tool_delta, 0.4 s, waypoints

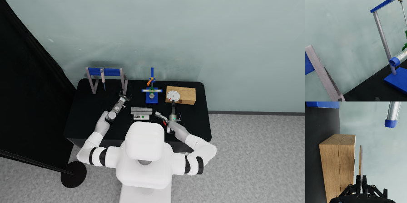R 189 1241 706, 9 0 100, 0 -100 0, 4. L -203 1206 760, 38 9 92, 85 36 -39, 69. Camera 1333, 1 87 49, 100 -1 0

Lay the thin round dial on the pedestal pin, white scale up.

R579505481500541500496
